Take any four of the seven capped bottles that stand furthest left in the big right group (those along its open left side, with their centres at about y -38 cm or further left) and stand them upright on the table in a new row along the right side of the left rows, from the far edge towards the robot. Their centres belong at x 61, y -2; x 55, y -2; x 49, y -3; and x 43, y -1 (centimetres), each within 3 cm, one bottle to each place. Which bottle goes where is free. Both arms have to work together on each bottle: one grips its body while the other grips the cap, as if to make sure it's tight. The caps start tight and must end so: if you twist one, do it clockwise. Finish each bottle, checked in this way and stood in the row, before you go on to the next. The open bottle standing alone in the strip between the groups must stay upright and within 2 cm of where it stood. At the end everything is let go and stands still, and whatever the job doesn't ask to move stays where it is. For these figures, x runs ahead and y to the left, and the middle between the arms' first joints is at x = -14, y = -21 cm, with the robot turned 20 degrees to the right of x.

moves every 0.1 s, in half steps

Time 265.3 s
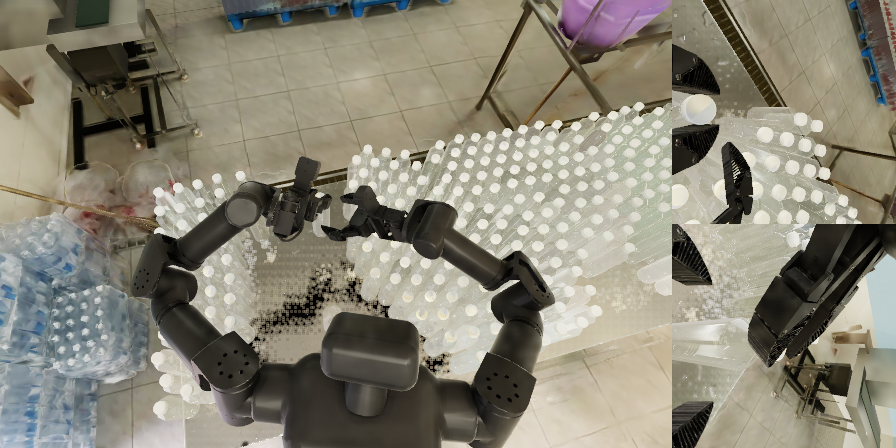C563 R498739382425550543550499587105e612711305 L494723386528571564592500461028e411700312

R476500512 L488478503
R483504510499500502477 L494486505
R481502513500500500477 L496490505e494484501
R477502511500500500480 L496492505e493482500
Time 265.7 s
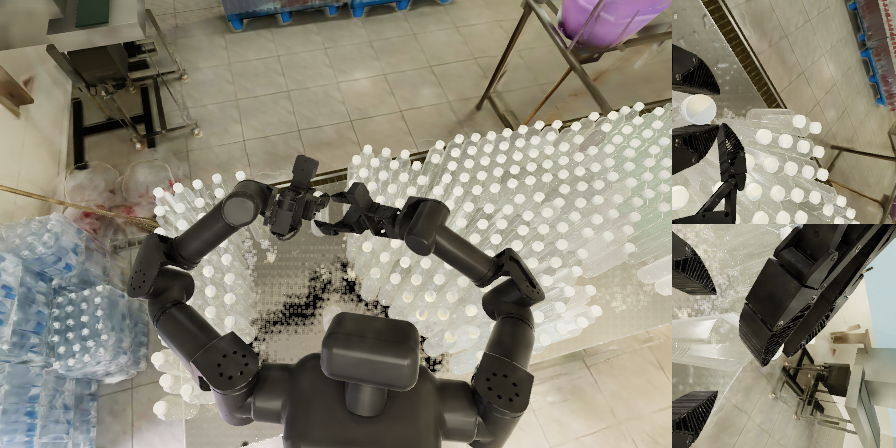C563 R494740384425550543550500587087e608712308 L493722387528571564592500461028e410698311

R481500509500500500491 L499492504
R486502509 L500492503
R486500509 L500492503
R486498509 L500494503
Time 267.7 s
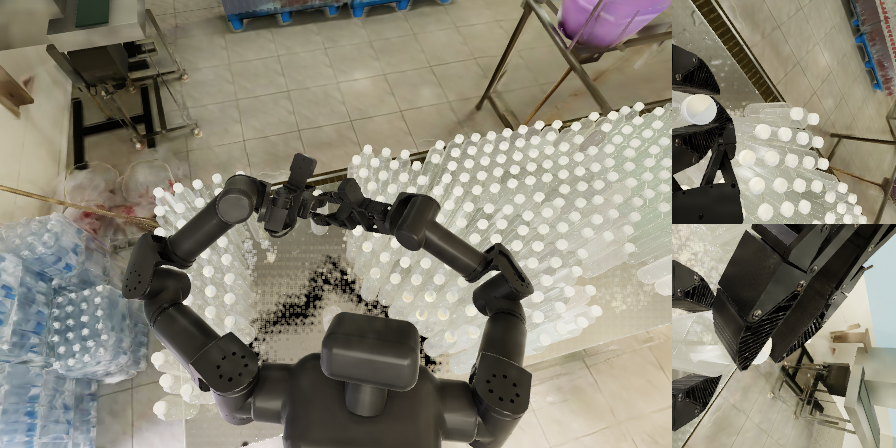C563 R489740387425550544550500586057e603712311 L493721387533571562588501452028e408696310

R498500496 L501498498500516500490
L503500500498510499490
hold
hold
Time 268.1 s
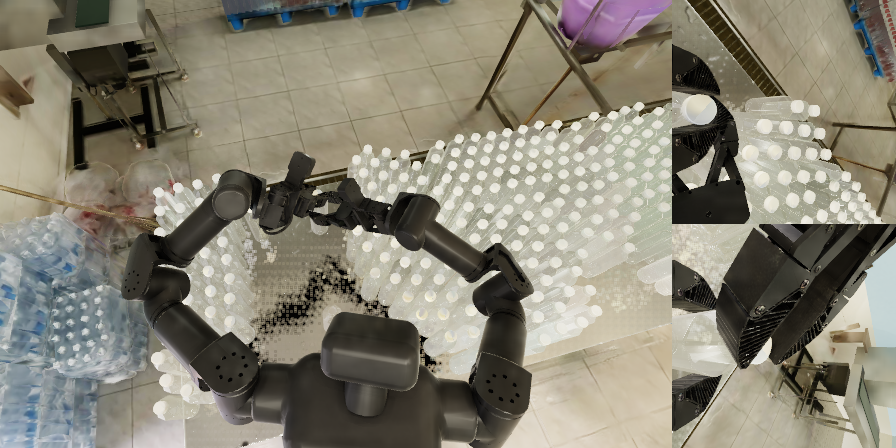C563 R489740387425550544550499586057e603712311 L493720387537571560585500447028e408696311

hold
hold
R497500498500498500540 L500500500
R496500499500498500540 L497500500
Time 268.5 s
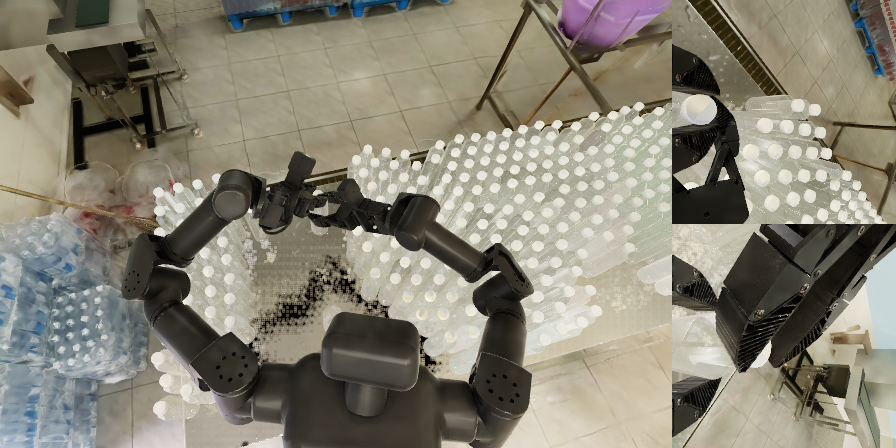C563 R489740387425550543550500587063e603712310 L493721387537571560585500447028e408696311

R504498501500500500540 L484504498500498500490
R516498499500502500524 L470510498
R529498494500502500511 L450518494502494501490
R536500491 L438522490502494501490
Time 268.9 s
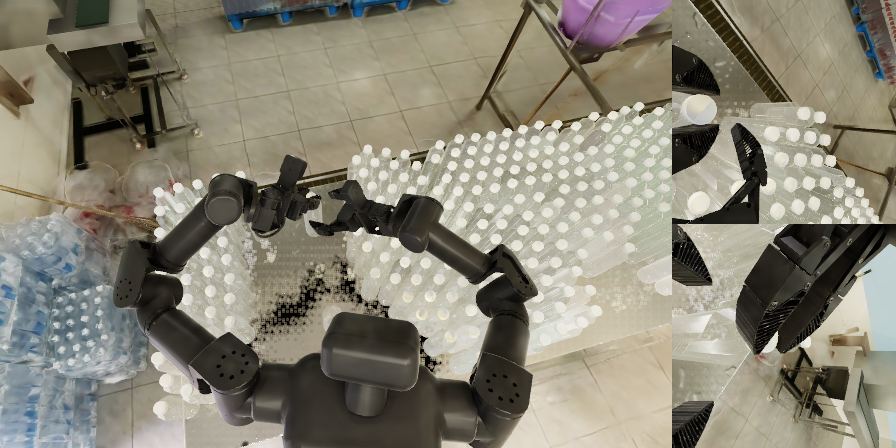C563 R491739384424549543549500587105e605712309 L487723386536571560586500449028e404696305

R537500490 L434526489500494500490
R535498489 L433526491500494500490
R535498489 L434526489502494501490
R537500490 L432524488502494501490
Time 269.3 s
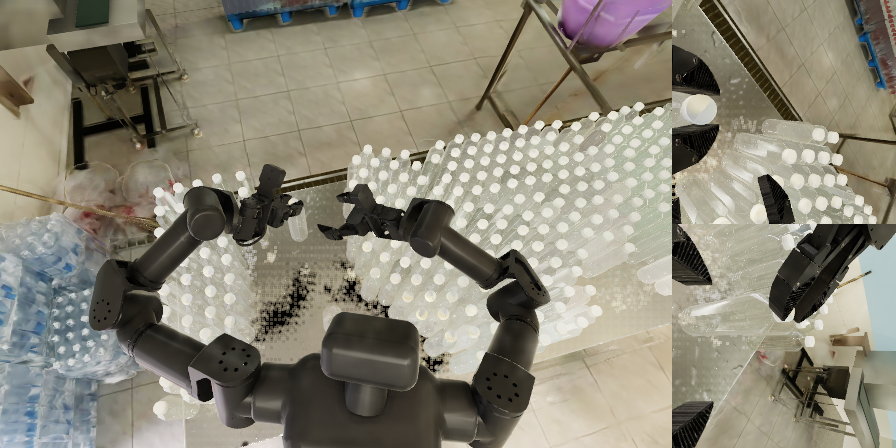C563 R497738381424549542549500587105e611712306 L474728384534571562588500452028e395694294

R535498489 L433526486499494502490
R535498489 L432526488499492502490
R535496489 L434526489500494500490
R537496490 L432526488502494501490
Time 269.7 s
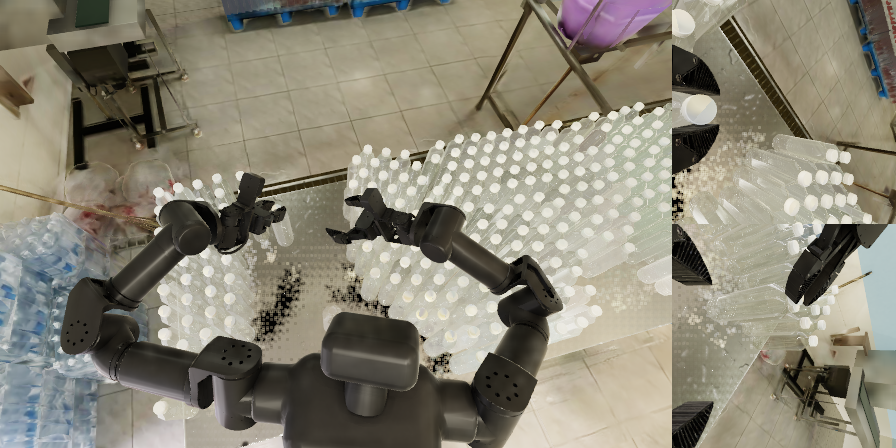C563 R503737377424549543549500587105e617711302 L461733381532570563589499455028e389688281

R534494490 L432528488500494503490
R534496490 L433530486499494502490
R535494489 L433532486499494502490
R535492489 L432532485498494503490
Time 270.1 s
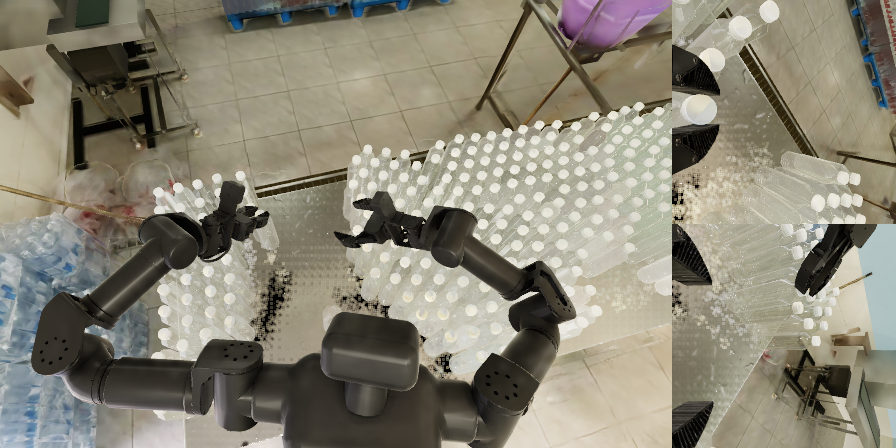C563 R509736374424550542549500587105e622710298 L448738379530570565591500458028e386678271

R529492494 L438534487498494503490
R522496496 L447532491
R518498499 L459526492e501466481
R514498501 L466526495500496500490e501474488
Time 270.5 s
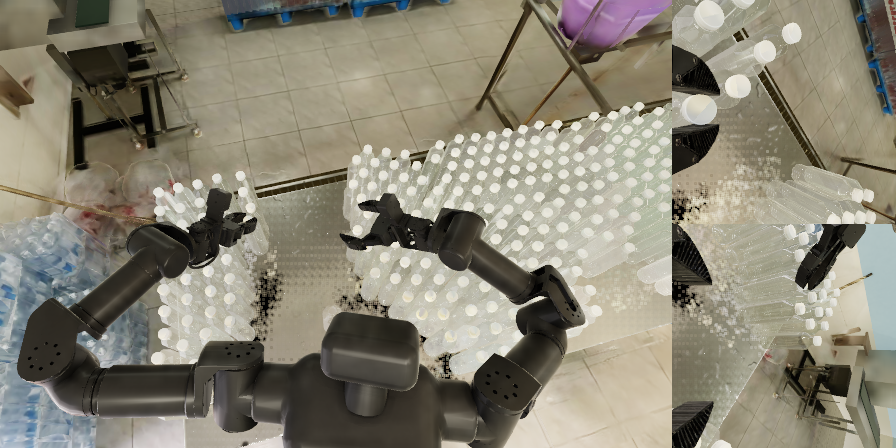C563 R512735372424550543549500587105e625709296 L439743378528571565592500460028e386672266

R513496502 L472522497
R510496503 L478520499
R510498503 L481516499
R508500503 L486510499
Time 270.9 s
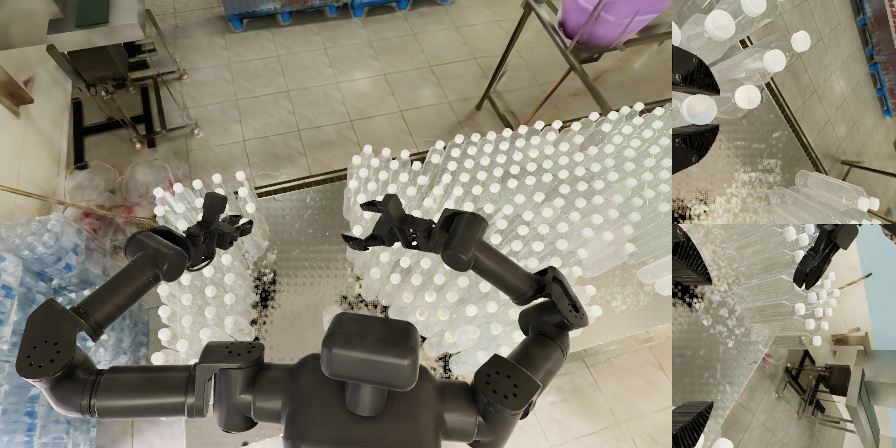C563 R513734372424550543549500587105e626708295 L436747377528571565592500461028e386671265

R509500504 L491512499
R509498504 L494514501
R509498504 L494516501
R506500505 L494510501
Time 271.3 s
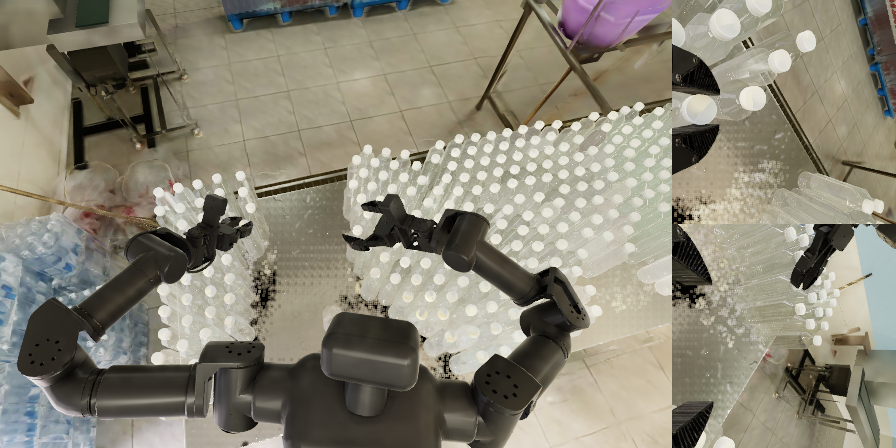C563 R514734371424550543549500587105e627708294 L435749377528571565592500461028e386671265

R505500506 L494508501499498502524
R505500506 L497506500500498500524
R505500506 L497504500500500500519
R504500505 L496510495497500500507
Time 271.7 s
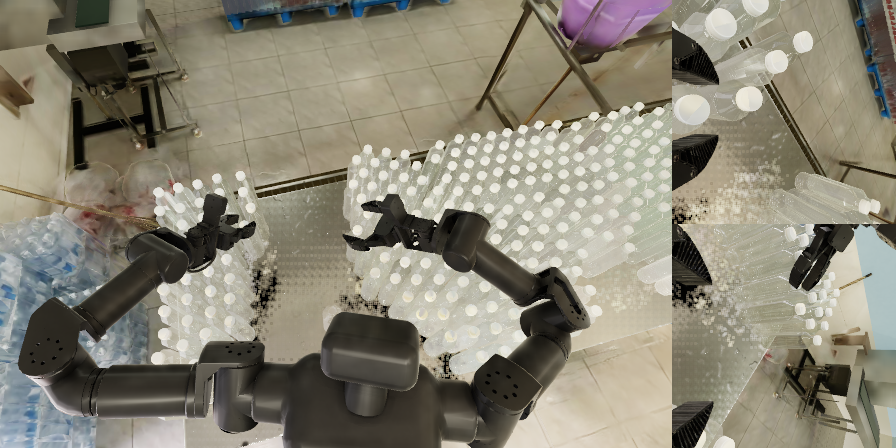C563 R514734371424550543549500587105e627708294 L435749378528570566592500461049e386672265

R504500505 L495510494
R503500502 L495510494
L495508494
L496508495
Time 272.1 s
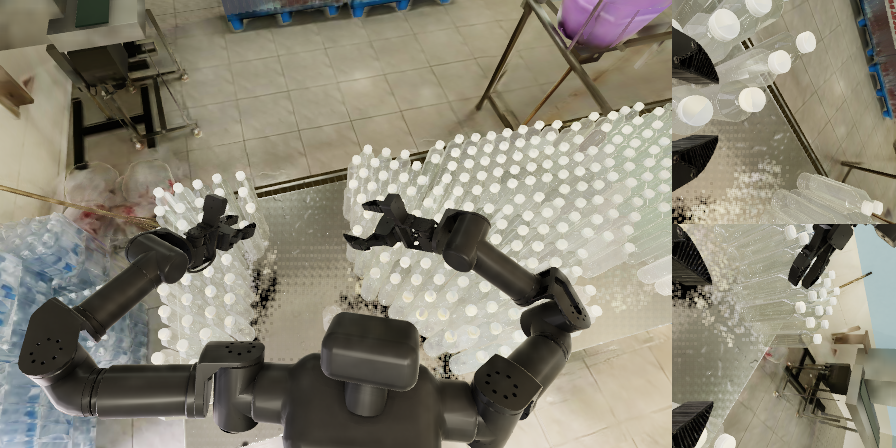C563 R514734372425550543550500587105e627708294 L435749378528570565592500461050e386672265

L497504498
L498504499
hold
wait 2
L497488493
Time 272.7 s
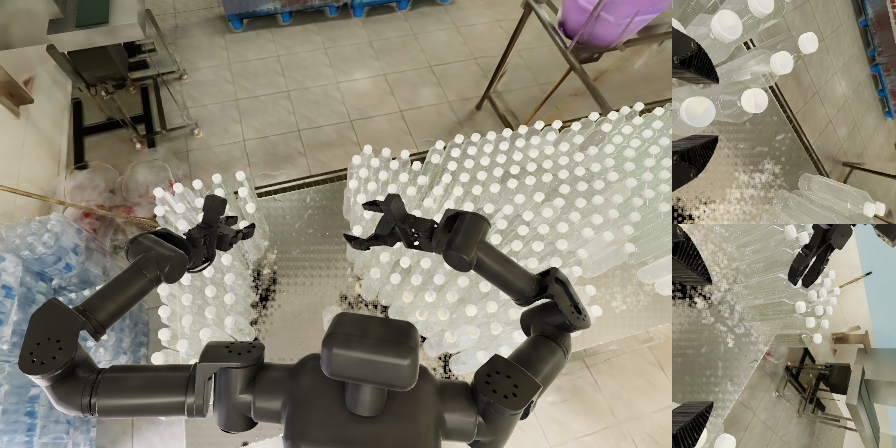C563 R515734372425550543550500587105e627708294 L435750377528571565592500461050e386671265

L495474489
L492450480
L492432474
L487422473
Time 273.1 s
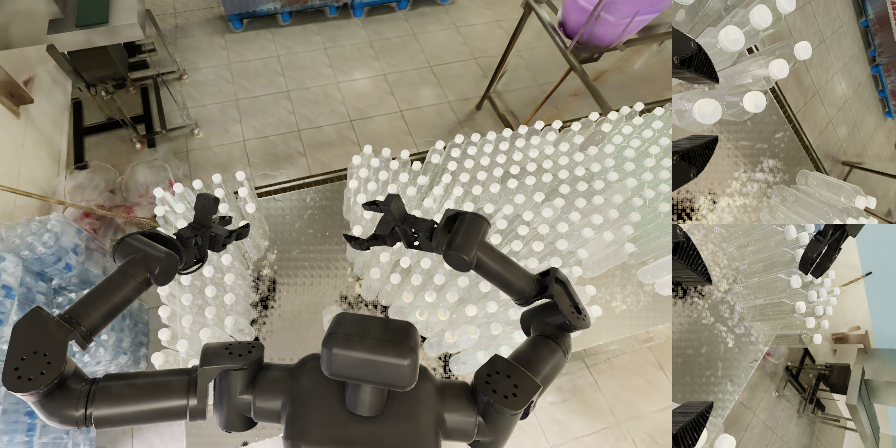C563 R514734372425550543550500587105e627708294 L433742373528571565592499462050e387665260

L488424472
L491438479
L495454486
L500476493
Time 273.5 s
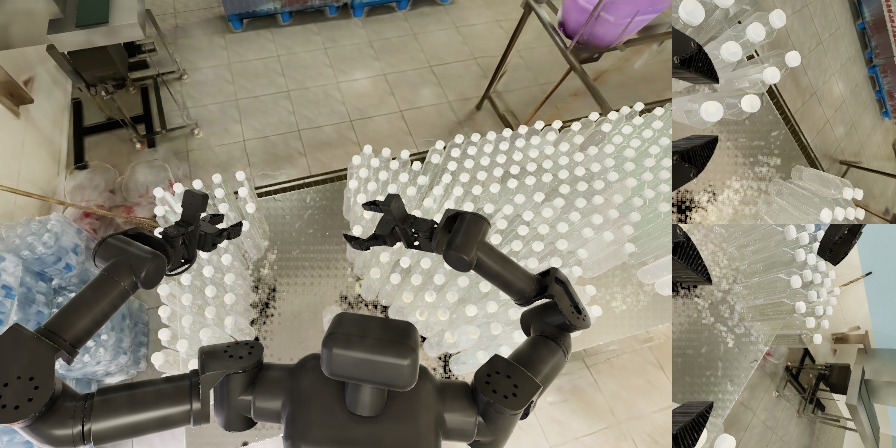C563 R514734372425550543550500587105e627708294 L431730369527571565592499462050e389657252

L501488498
L503496500
L503498500
hold
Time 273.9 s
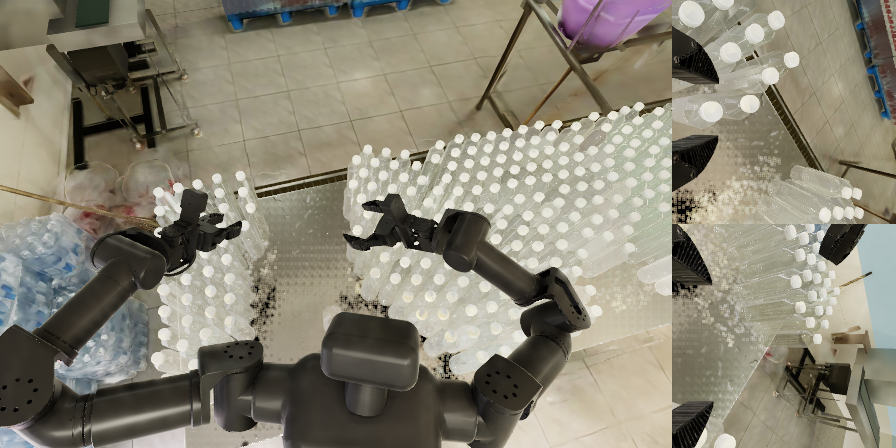C563 R514734372425550543550500587105e627708294 L430729368527571565592500462050e390656252

L503498500
hold
hold
hold
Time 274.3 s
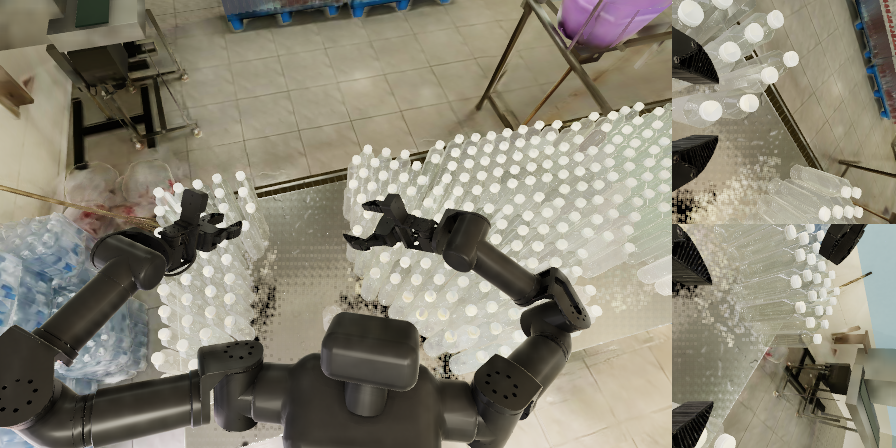C563 R514734372425550543550500587105e627708294 L431729368528571565592500461050e390656252

hold
hold
hold
hold
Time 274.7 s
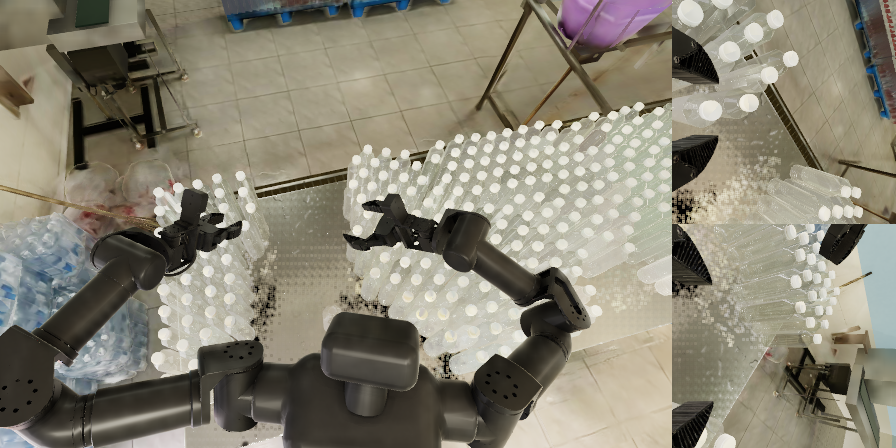C563 R514734372425550543550500587105e627708294 L431729368528571565592500461050e390656252

done
